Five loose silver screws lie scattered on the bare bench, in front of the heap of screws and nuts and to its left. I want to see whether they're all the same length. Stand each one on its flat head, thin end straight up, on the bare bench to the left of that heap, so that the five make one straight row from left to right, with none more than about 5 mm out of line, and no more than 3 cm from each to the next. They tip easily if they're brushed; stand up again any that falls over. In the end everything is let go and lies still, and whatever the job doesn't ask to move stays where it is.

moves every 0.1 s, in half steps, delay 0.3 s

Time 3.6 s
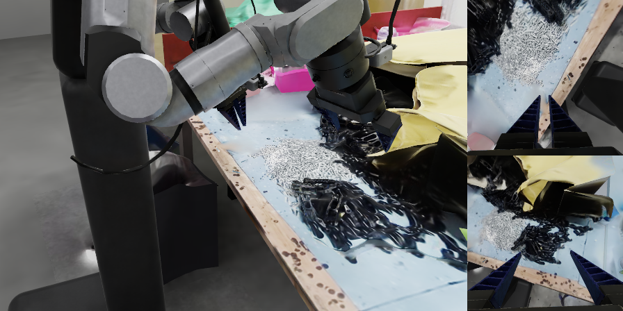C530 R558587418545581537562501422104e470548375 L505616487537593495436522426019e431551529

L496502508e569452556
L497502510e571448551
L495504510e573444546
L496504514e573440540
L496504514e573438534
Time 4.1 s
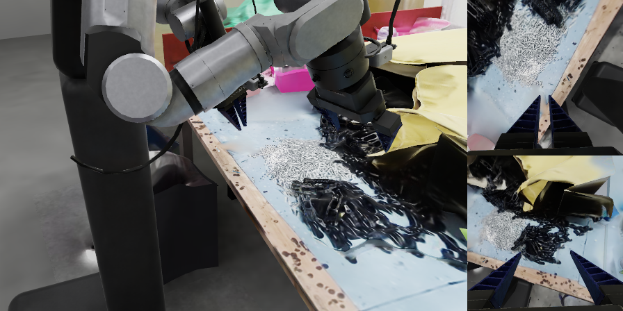C530 R558587418545581537562501422104e470548375 L506615486537593495435522427019e442544539

L496504514
L496504514
L496504512
L498502507
L499500504
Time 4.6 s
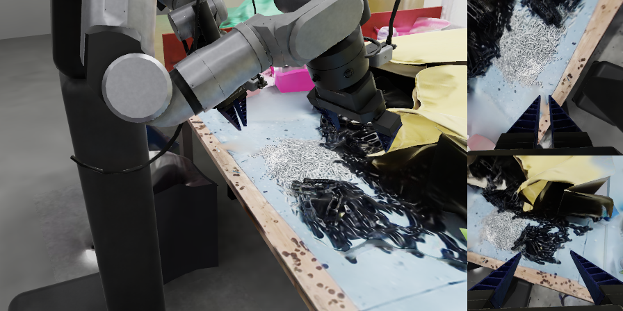C530 R558587418545581537562501422104e470548375 L506615487537593495435522427019e453536545

hold
hold
hold
hold
hold
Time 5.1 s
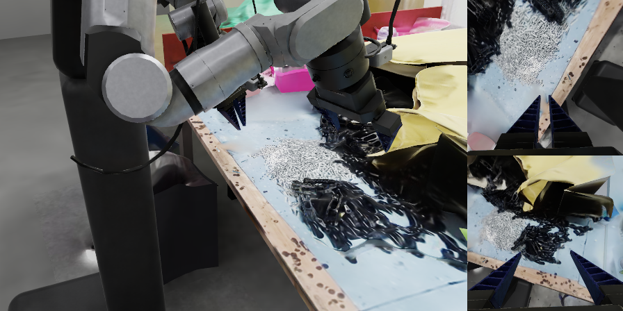C530 R558587418545581537562501422104e470548375 L505616488537593496436522427019e455534546

hold
L501504491500510506500
L503508484502522512500
L515518465503530514500
L519528447501534515500
L523534439500530513500
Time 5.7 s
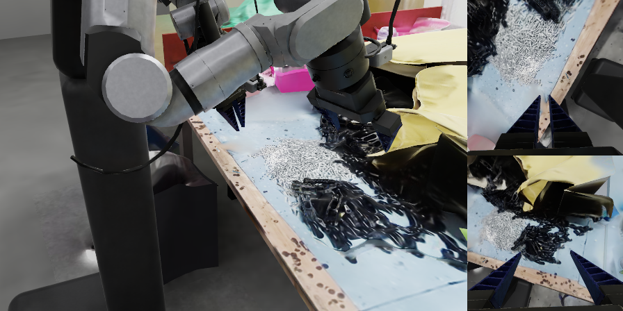C530 R558587418545581537562501422104e470548375 L505616487533594494431520430019e457533545

L523536443502526512500
L518530454501522510500
L517526464500518506500
L513526470498518507500
L509524471498516507500
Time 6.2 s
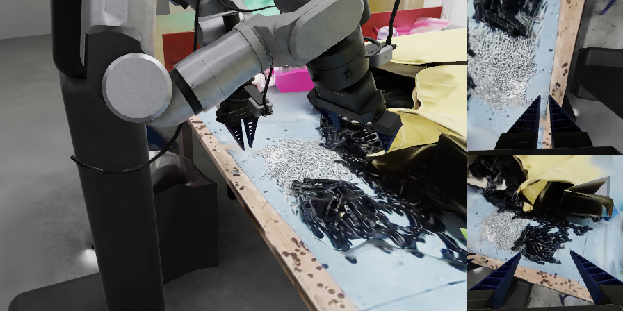C530 R558587418545581537562501422104e470548375 L509624473518597487413510452019e468532534

L510520481499512504500
L507514483499510504500
L505514490499508504500
L503512490499510503500
L502512495501508502500
